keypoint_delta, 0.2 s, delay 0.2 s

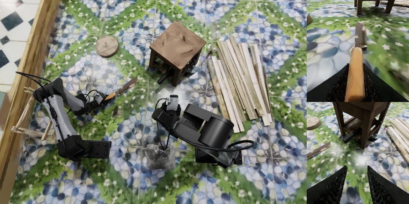R 81 788 176, 6 65 76, 100 -1 -7, 49. L -345 983 260, 65 51 56, 65 1 -76, 32. Camera 1005, -2 97 22, 100 2 0

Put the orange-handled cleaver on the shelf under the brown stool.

R500500500496500500505500499 L503411505473505528514504479
